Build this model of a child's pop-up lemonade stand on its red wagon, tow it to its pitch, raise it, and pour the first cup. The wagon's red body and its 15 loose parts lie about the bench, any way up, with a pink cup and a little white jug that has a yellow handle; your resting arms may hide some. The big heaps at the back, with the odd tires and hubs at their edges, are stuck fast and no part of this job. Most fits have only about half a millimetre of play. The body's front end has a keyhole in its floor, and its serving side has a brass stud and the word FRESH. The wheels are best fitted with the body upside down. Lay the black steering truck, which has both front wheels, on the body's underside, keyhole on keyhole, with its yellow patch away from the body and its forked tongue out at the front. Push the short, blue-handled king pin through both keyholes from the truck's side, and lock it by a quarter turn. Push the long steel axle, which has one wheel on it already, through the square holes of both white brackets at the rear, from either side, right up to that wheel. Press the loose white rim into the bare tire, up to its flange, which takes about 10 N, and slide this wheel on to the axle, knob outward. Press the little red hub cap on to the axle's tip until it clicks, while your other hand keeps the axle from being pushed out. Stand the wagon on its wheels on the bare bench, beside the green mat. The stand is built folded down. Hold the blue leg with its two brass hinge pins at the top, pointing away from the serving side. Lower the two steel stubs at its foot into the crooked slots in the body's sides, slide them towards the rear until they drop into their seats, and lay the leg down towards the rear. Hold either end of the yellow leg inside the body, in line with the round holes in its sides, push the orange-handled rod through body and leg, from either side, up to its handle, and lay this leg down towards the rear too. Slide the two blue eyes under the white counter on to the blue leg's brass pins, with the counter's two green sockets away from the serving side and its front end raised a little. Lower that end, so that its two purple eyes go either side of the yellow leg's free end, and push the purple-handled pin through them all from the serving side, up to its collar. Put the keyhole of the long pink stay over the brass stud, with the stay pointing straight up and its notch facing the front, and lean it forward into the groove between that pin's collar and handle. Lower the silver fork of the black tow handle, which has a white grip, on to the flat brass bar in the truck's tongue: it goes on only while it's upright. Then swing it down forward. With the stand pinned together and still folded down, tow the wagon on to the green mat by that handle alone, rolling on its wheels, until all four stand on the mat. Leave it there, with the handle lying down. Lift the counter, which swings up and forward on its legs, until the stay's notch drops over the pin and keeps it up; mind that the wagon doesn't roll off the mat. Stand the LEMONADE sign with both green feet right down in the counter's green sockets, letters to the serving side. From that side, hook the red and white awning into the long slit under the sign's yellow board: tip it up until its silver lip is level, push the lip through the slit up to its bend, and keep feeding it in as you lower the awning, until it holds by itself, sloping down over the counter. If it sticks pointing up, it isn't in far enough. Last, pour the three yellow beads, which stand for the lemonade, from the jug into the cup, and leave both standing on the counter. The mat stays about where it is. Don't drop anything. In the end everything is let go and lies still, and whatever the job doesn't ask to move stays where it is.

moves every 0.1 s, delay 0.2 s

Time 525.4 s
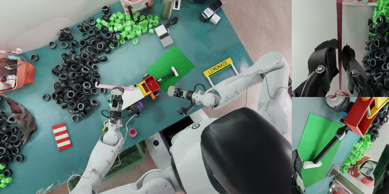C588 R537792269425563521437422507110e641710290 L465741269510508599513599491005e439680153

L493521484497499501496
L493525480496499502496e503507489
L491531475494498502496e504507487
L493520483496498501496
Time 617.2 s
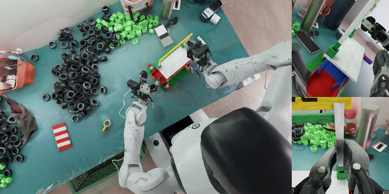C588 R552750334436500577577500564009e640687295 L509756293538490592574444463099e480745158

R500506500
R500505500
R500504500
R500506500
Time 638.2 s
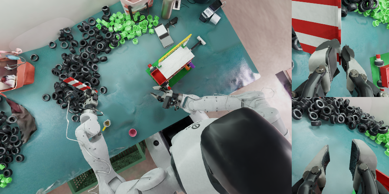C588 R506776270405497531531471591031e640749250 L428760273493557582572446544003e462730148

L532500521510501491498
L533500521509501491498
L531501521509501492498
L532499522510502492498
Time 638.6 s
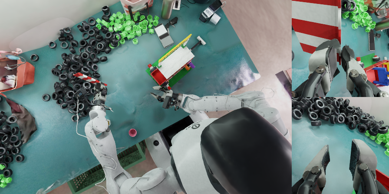C588 R506776270405497531531471591031e640749250 L441760281500546589565432534003e469737151

L531500521509502491498
L533502511508502491498
L535504501508502492498
L534506496507502493498
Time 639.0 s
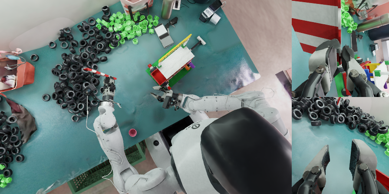C588 R506776270405497531531471591031e640749250 L454759289507533594557421523003e476742153

L532506490506502493498
L532506484506502493498
L532508481505502494498
L519505488503501496498
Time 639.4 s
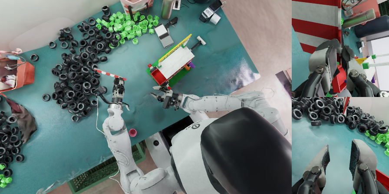C588 R506776270405497531531471591031e640749250 L467761285513522597550414513003e484745149

L520504489503501496498
L527504486505501495498
L531507483505502494498
L521506488503501496498
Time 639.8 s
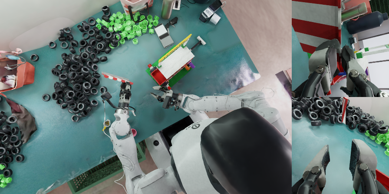C588 R506776270405497531531471591031e640749250 L476763279516516598545411507003e490745142

L516504491502501496498
L517502492503501496498
L516503492503501497498
L513502493502501498498
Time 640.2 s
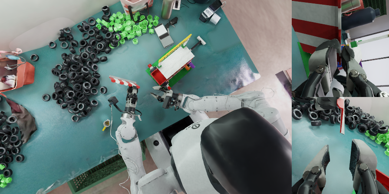C588 R506776270405497531531471591031e640749250 L484765275518510598539408502003e495744138

L510502494502501498498
L509501496
L507502497
L507502497501500498498
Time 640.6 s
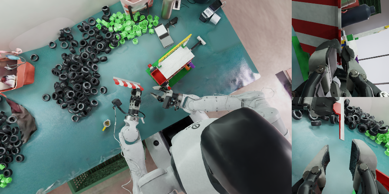C588 R506776270405497531531471591031e640749250 L488766272520507598537407499003e498743136

L508500497
L507501497501501498498
L505501498
L503501499e506501500
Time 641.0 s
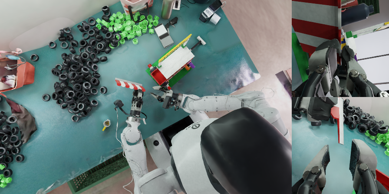C588 R506776270405497531531471591031e640749250 L491766271521506598535406498003e499743135

L502501499
hold
hold
hold
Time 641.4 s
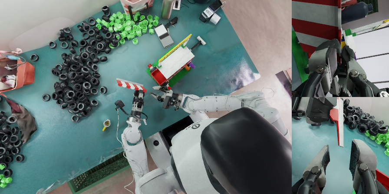C588 R506776270405497531531471591031e639750250 L491767270521506598535406498003e501743135

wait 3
R487500502500499501500
R478500503
R476497504
R483498503501499501500
R486498503
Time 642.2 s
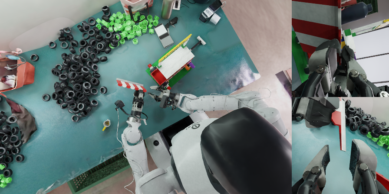C588 R500777271405496531531472591031e635751250 L492767270521506598535406498003e501743135

R487498504
R488497503
R490498503
R491498503
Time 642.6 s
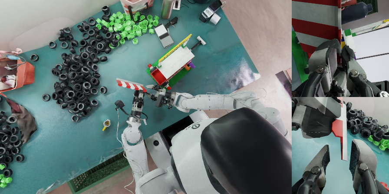C588 R495777272405495530530471591031e630752251 L492767270521506598535406498003e501743135

R494499503
R494499503
R493498503
R492497503
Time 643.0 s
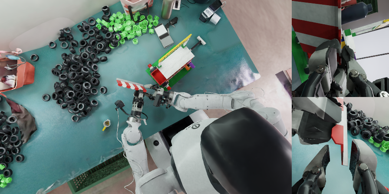C588 R493777273405496530530471591031e628752251 L492767270521506598535406498003e501743135

R495498502500500501470
R498499501500500501470
R499498501500500500483
R499498499
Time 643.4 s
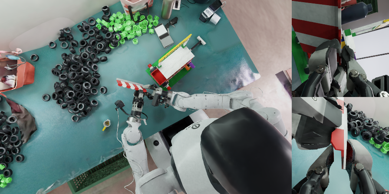C588 R491776274405495530531471591003e626752251 L492767270521506598535406498003e501743135

R499499499
R499499499
R499499499
hold
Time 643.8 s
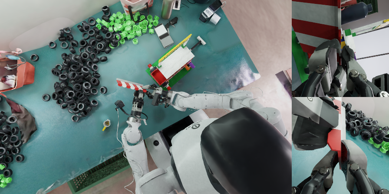C588 R491776274405495530530471591003e626752251 L491767270521506598535406498003e501743135

hold
hold
L500500501500500500514
L500500501500500500512
L500500500500500500509
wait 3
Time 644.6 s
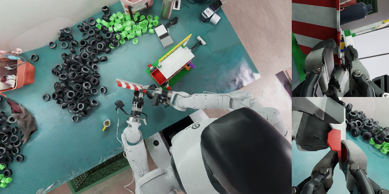C588 R491776273405495530530471591003e626752251 L491766271521505598535406498013e501742134

L498500489
L496500480
L496501483
L497500487
L497499487
L497499487
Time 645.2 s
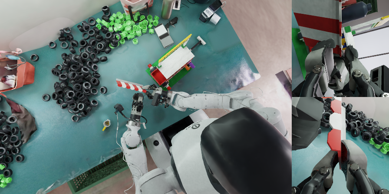C588 R491776273405495530530471591003e626752251 L490766264521505598535406498013e501740130

L497499490
L498499492
L498500492
L498500492
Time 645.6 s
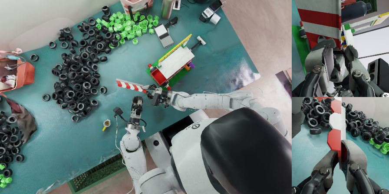C588 R491776273405495530530471591003e626752251 L489766260521505598535406498013e501738127

L498499492
L498499494
L499500497
hold
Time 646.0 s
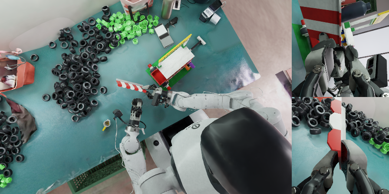C588 R491776273405495530530471591003e627752251 L489766257521505598535406498013e501736125

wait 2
R507481487498498505498
R514463475496496510498
R519455471498494512498
R520455474500494511498
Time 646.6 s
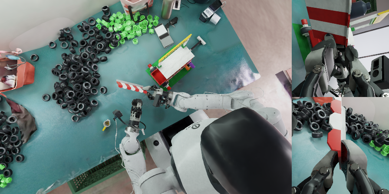C588 R493768269404489527529476592003e630752251 L489766257521505598535406498013e501736124

R520457478505492510498
R520460480509489511498
R519471487512489508498
R516479492514489505498
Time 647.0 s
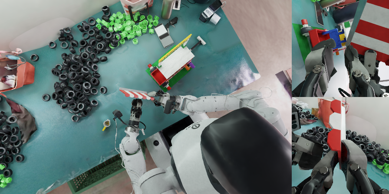C588 R501750259405472515522474594003e639748253 L489766257521505598535406498013e501736124

R515487495514488503498
R515492498515488502498
R517497501515488501498
R517500503515488499498
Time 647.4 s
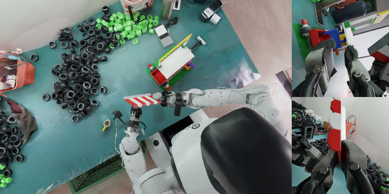C588 R508743256406466492508456589003e644743260 L489766257521505598535406498013e501736124

R519503505515489498498
R520503507514488497498
R522507512513488495498
R524507518514489494498
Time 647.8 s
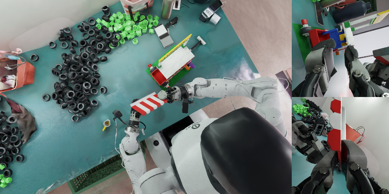C588 R516744256410472468491439578003e649735267 L489766257521505598535406498013e501736124

R523508525512491493498
R522506530510493493498
R518505528509495494498
R517502529507497494498
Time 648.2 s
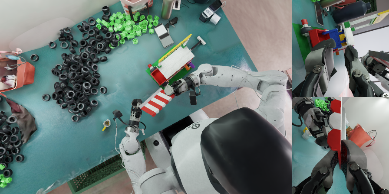C588 R526748264414487451474429565003e652727273 L489766257521505598535406498013e501736124

R517500531506498493498
R518499535507499493498
R511498523504500496498
R511496523503501497498
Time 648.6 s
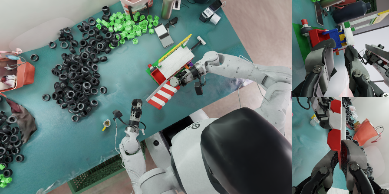C588 R533749275415501447464426557003e655721277 L489766257521505598535406498013e501736124

R515495527503500495498
R518494535504501494498
R511494522503501497498
R511493521502502498498
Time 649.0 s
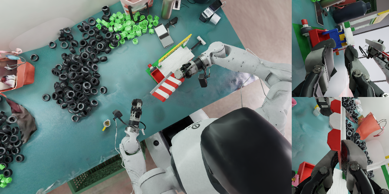C588 R539747285416509447459426554003e656716278 L489766257521505598535406498013e501736124

R515491526502502496498
R518488533503502496498
R511491521502501498498
R510491521502503498498
